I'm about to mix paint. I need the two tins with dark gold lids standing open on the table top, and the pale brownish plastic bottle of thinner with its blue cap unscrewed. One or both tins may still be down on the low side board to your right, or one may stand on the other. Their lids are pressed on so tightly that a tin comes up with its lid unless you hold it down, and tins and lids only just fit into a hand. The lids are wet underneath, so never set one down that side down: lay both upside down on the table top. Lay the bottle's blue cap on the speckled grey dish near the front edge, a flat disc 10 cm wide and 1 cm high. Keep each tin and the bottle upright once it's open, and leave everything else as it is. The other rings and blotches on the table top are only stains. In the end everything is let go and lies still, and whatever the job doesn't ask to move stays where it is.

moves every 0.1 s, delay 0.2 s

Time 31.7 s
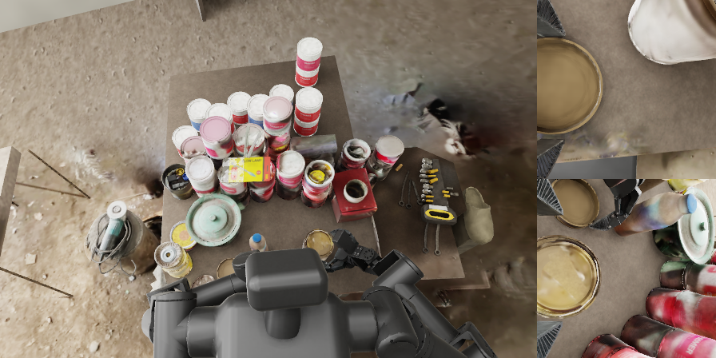C565 R544821337443572540556498583108e619750240 L514856317536593503509500400107e426775275

R499503502500503500500 L511468509506491488500
R499503502500504499500 L510480505505488487500
R499503502500504499500 L512487506506488486500
R498501502 L510492504505488486500
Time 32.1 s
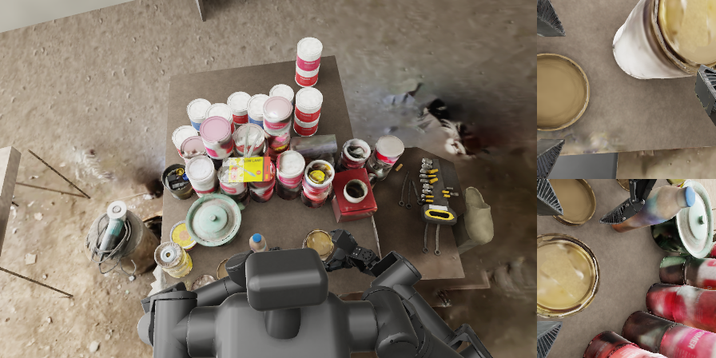C565 R544822338446572543561498580108e618752239 L519843320548587515520506402107e424775267

R500502502500503500500 L510493504505488486500
R500503502500504500500 L510493505505488486500
R499503501500503500500 L510494505504488486500
R500503501500503499500 L510494506505488486500
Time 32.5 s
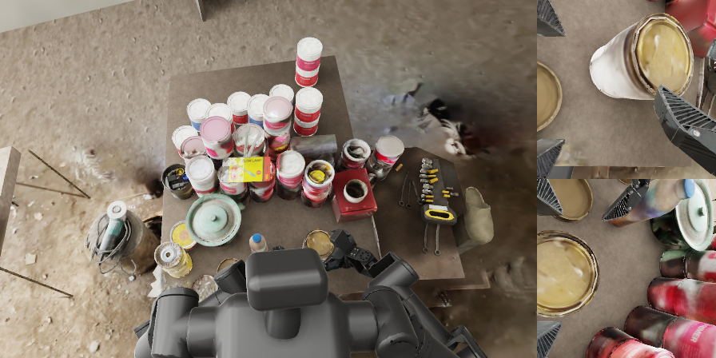C565 R543822339447572545563498577108e616753238 L523839323559575529535509407107e424775253

R500503501500503499500 L510494506505488486500
R499502501500503500500 L510494504505488487500
R499502502500503500500 L510494505505488487500
R496508505 L511496505505488486500
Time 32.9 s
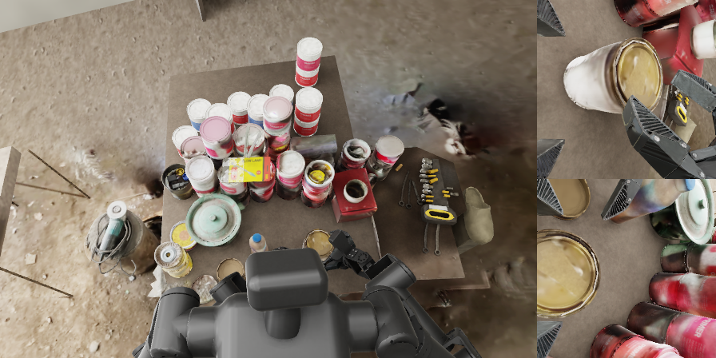C565 R543823340449572548567498574108e614755238 L529835327567556549555507417107e427774240

R492512508 L510499506505489487500
R494508506 L506502502502494493500
R496505504 L503508501501496496500
R498505504 L502508503502496496500
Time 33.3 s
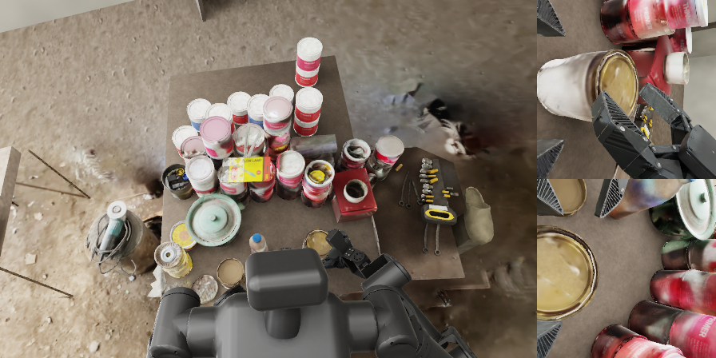C565 R541827341449572548568499574108e612758239 L533834329568541561566502425107e432774235

R497504504 L502512502501497497500
R498503503 L502508503501498497500
R498503502 L502506503
R499503502 L502505503501498498500
